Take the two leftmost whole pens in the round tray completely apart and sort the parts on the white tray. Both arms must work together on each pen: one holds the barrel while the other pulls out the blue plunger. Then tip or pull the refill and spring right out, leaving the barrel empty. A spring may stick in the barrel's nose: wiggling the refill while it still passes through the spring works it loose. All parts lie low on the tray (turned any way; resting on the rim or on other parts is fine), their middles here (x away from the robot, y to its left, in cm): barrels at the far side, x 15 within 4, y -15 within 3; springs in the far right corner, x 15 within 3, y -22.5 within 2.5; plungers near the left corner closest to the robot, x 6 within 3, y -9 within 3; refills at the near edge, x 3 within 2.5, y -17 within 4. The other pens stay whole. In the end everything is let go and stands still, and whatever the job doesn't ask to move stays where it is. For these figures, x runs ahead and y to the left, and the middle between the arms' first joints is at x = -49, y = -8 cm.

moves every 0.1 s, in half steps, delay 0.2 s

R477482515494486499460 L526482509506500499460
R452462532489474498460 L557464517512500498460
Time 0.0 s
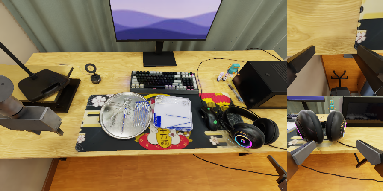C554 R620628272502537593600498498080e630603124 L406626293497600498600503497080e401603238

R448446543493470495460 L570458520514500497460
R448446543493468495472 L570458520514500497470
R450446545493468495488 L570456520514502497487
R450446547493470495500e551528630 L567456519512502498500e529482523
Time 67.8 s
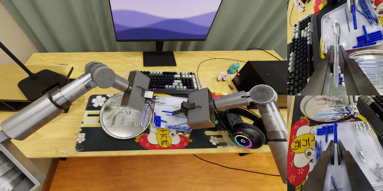C554 R529635318432571517524500597004e598606232 L510630334565574513477537410007e410579262

R481516496501496504497
R481516496501494504497
R481518498501496504497
R480516500
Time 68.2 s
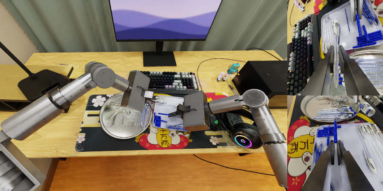C554 R525639317430569515520500598004e597606231 L510630334565574513477537410007e410579262

R487512498
R496508499
R500506498500498500514
R500502498500498500510
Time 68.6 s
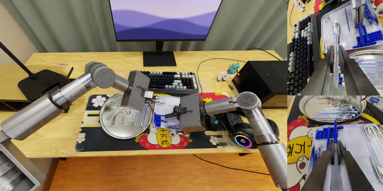C554 R522641317429568515520500598004e596606231 L510630334565574513477537410007e410579262

hold
hold
hold
hold
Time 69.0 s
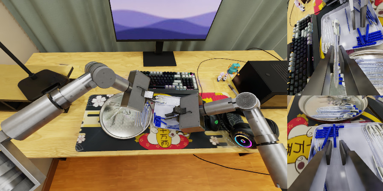C554 R522642317429568514519500598014e596606231 L510630334565574513477537410007e410579262

R510492498
R517484494
R507476515499508494486
R495472538495516487486
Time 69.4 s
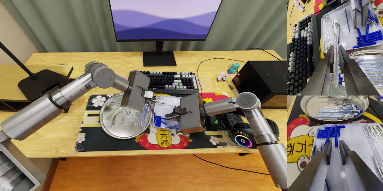C554 R523640316428568513518500598014e595605232 L510630334565574513477537410007e410579262

R489466545497518484500
R485462546499516486500
R489476525500508492500
R495490507
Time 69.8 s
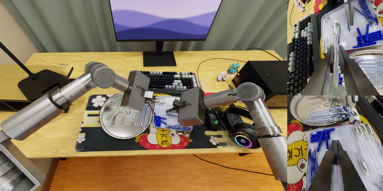C554 R523635324438576520531501595000e593602236 L510630334565574513477537410007e410579262

hold
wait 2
L496494493504500509500
L491490486506500519500
L492488483509500523500
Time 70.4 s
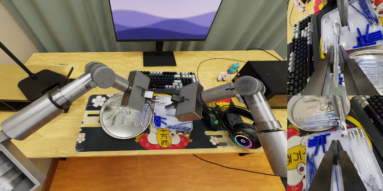C554 R522633326439577521532499595000e592600238 L509631333563577514476536410007e409579262

L493488485509500523500
L498484490509502525500e531494504
L502478500510502527500e550492506
L513474495509502525500
